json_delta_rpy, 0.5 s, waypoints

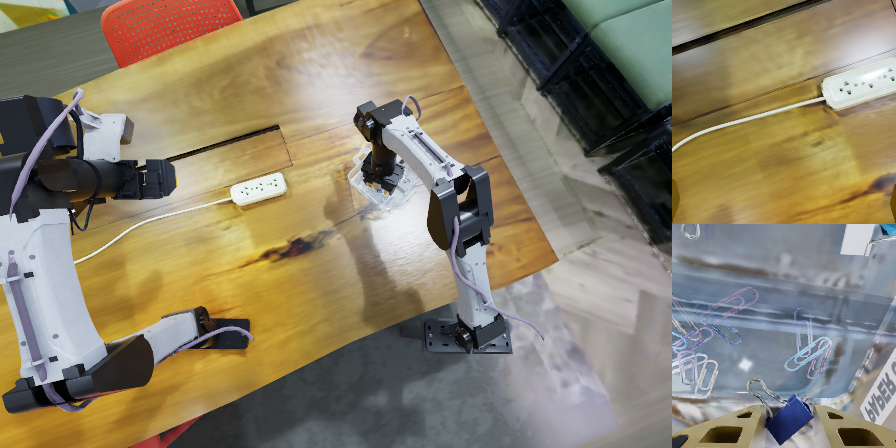R 367 -113 44, -20 -6 -98, -49 -86 15, 19. L 270 355 312, 47 -1 -88, 1 -100 1, 94. Camera 14 -1 855, 30 1 -95, 1 -100 0

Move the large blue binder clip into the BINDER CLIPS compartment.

{"right": {"position": {"x": 22.2, "y": -14.8, "z": 32.7}, "rotation": {"roll": 2.9, "pitch": -3.8, "yaw": -3.2}, "grip": 0.18}, "left": {"position": {"x": 0.0, "y": 0.0, "z": 0.1}}}
